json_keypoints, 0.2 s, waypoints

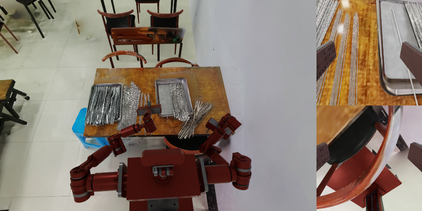R 309 -407 67, -3 0 -100, -68 -73 2, 94. L 550 36 153, 70 -10 -70, 1 -99 15, 75. Camera -113 23 1287, 50 -3 -87, -6 -100 0
{"right": {"points": [311.7, -407.6, 187.3, 347.5, -365.8, 66.4, 269.5, -448.9, 68.3]}, "left": {"points": [465.7, 48.0, 237.6, 550.6, -11.0, 160.2, 549.6, 83.4, 146.1]}}

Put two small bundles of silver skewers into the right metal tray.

{"right": {"points": [311.9, -407.5, 187.0, 347.4, -365.6, 66.1, 269.5, -448.7, 68.1]}, "left": {"points": [463.3, 63.2, 178.7, 547.9, 4.2, 100.9, 546.4, 98.6, 86.3]}}
